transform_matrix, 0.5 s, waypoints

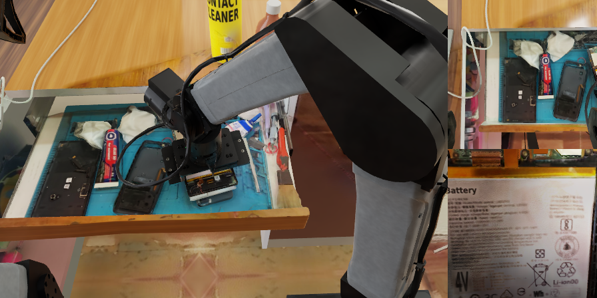R 280 5 18, 30 2 -95, 23 -97 5, 98. L 278 270 318, 46 1 -89, 3 -100 0, 98. Camera -92 -30 545, 62 0 -79, -3 -100 -2
right matrix: 0.926 0.234 0.298 0.280 0.239 -0.971 0.018 0.005 0.294 0.054 -0.954 0.018; gripper: 0.098
left matrix: 0.888 0.029 0.458 0.278 0.026 -1.000 0.013 0.270 0.458 0.000 -0.889 0.318; gripper: 0.098

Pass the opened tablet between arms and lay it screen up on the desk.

right matrix: 0.914 0.248 0.320 0.286 0.238 -0.969 0.073 0.010 0.328 0.010 -0.945 0.030
